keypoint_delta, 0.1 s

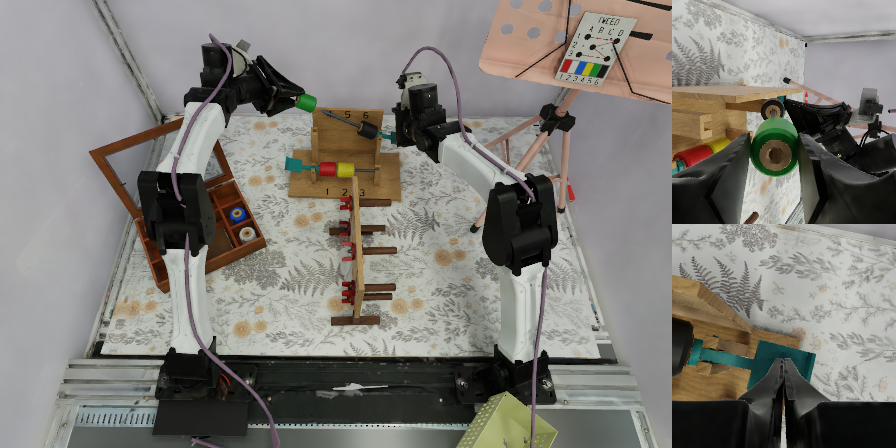R 168 764 703, -18 58 80, 98 0 22, 0. L -92 658 720, 71 36 61, 46 -89 0, 37. Camera 896, 1 87 50, 100 -1 0

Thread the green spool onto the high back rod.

R501505497501507494501507494 L500502499491515501505488499
